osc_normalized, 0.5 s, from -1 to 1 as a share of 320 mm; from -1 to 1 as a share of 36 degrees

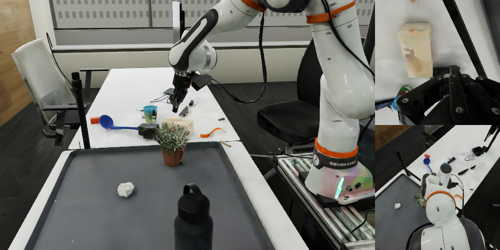R 461 -441 140, 22 -13 -97, 53 85 1, 0. Camera 550 759 593, -11 -91 -40, -99 12 0

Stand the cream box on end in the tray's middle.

[-0.002, -0.002, 0.000, 0.000, 0.000, 0.000, -0.39]
